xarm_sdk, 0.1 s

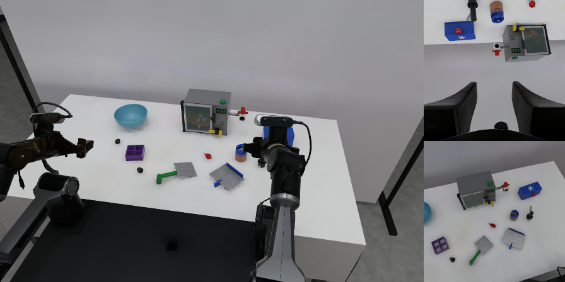R 169 -260 319, 84 18 -51, -15 98 10, 39. L 113 295 294, 85 -8 -52, 10 100 -1, 99. Camera -498 -229 888, 75 13 -65, 18 -98 0
right.set_servo_cartesian([168.8, -260.3, 319.1, 169.1, 58.7, 179.3])
right.set_gripper_position(335)
left.set_servo_cartesian([113.0, 295.2, 294.5, -179.3, 58.6, 175.1])
left.set_gripper_position(850)

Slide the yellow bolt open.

right.set_servo_cartesian([204.3, -242.0, 306.3, 164.1, 55.1, 178.3])
right.set_gripper_position(228)
